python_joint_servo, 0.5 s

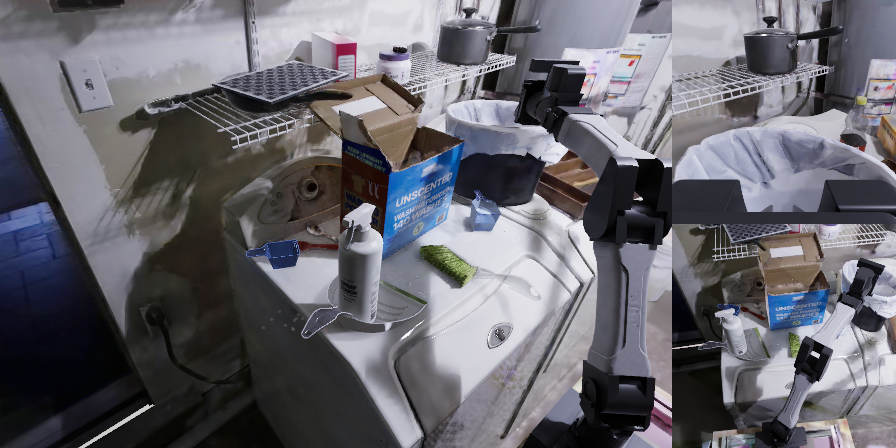R joints -41 124 126 -7 0 0, 491 -428 293, 76 -65 -8, -65 -76 0, 17. Camera 17 535 610, 65 -50 -57, -61 -79 1
arm.servo_j([-0.719, 2.173, 2.202, -0.114, -0.008, 0.000])
arm.gripper.move(0.017)

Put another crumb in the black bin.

arm.servo_j([-0.705, 1.801, 1.763, -0.045, -0.035, -0.003])
